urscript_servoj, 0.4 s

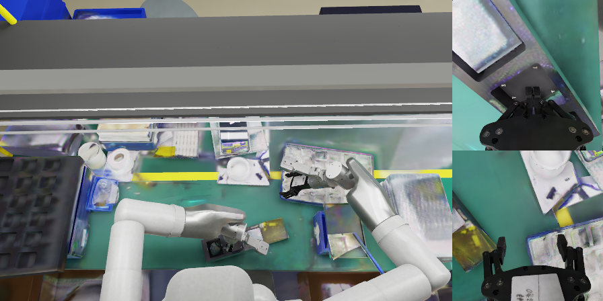R joints 62 70 -78 -92 41 26 48, 446 -260 180, 24 52 -82, 91 -41 0, 69. L joints -78 0 122 -89 -43 54 -29, 276 -45 30, 0 0 -100, -92 40 0, 2. Camera 49 -35 1315, 44 -1 -90, -7 -100 -2
servoj([1.0850, 1.2289, -1.3598, -1.5971, 0.7133, 0.4452, 0.8419]) # right
rq_move(2) # right
servoj([-1.3689, -0.0080, 2.1213, -1.5498, -0.7553, 0.9467, -0.5112]) # left
rq_move(248) # left

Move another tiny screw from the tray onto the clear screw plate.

servoj([-1.4236, 0.0148, 2.0899, -1.6157, -0.7773, 0.9814, -0.5283]) # left
rq_move(255) # left
